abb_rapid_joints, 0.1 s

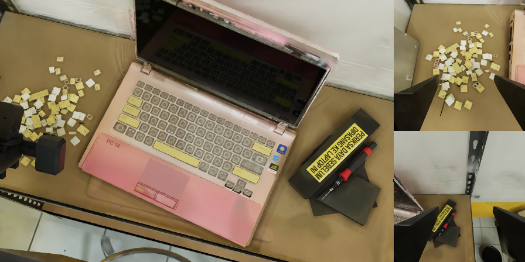R joints 0 71 73 -44 -1 0, 356 -311 264, 74 1 -67, 0 -100 -1, 85. L joints 11 66 30 -19 6 8, 282 348 61, 59 1 -81, 3 -100 1, 86. Camera 127 -4 877, 27 7 -96, 25 -97 0
T_ROB_R: MoveAbsJ [-0.4,71.2,73.1,-44.0,-0.9,0.2], vmax, fine, tool0;
T_ROB_R: g_MoveTo 85.1;
T_ROB_L: MoveAbsJ [11.4,65.7,30.5,-19.4,6.1,7.8], vmax, fine, tool0;
T_ROB_L: g_MoveTo 86.0;

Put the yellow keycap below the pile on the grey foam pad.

T_ROB_L: MoveAbsJ [12.6,65.5,25.7,-16.4,6.3,8.4], vmax, fine, tool0;
